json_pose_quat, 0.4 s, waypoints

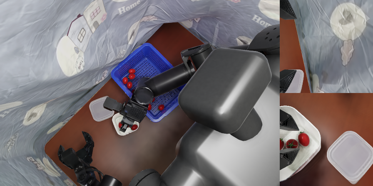R 254 138 56, 5 25 -97, 35 -91 -22, 40. L 372 342 174, 79 -20 -58, -24 -97 1, 103. Camera 122 172 1273, 15 -16 -98, -73 -68 0
{"right": {"position": [0.254, 0.138, 0.056], "rotation": [0.122, -0.976, -0.173, -0.045], "gripper": 0.040}, "left": {"position": [0.372, 0.342, 0.174], "rotation": [0.059, 0.883, -0.106, 0.454], "gripper": 0.103}}

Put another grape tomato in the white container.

{"right": {"position": [0.255, 0.139, 0.058], "rotation": [0.122, -0.976, -0.175, -0.048]}}
